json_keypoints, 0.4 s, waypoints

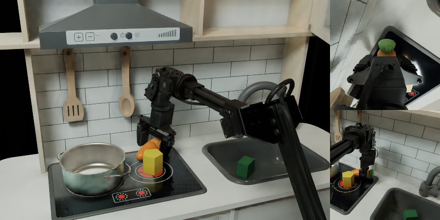R 439 78 29, 9 12 -99, -88 -46 -13, 51. Camera -198 325 381, 85 -37 -37, -39 -92 2
{"arm": {"points": [428.3, 63.9, 147.4, 470.0, 94.4, 33.5, 408.2, 61.7, 24.0]}}

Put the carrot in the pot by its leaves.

{"arm": {"points": [428.5, 63.9, 144.4, 470.5, 94.6, 30.5, 408.3, 61.6, 20.9]}}
